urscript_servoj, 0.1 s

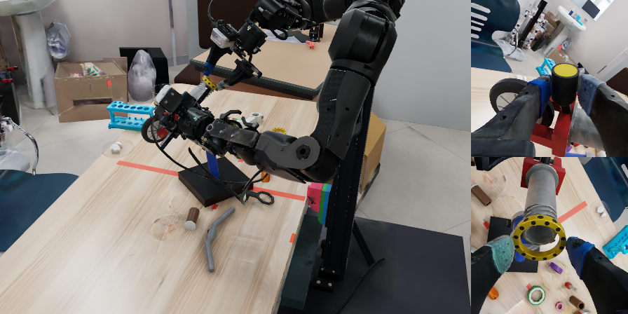R joints 66 29 -70 112 46 -13 -72, 324 34 302, 55 41 -73, 81 -49 33, 45. L joints -17 -43 33 88 -79 -11 -2, 410 128 271, 87 -49 -2, -39 -72 58, 22. Camera -55 1004 776, 27 -79 -55, -95 -32 0
servoj([1.1468, 0.4999, -1.2254, 1.9603, 0.8050, -0.2325, -1.2552]) # right
rq_move(130) # right
servoj([-0.2963, -0.7437, 0.5769, 1.5301, -1.3800, -0.1864, -0.0427]) # left
rq_move(194) # left

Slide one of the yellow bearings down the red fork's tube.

servoj([1.1160, 0.5318, -1.2280, 1.9775, 0.7871, -0.2262, -1.1981]) # right
rq_move(255) # right
rq_move(255) # left
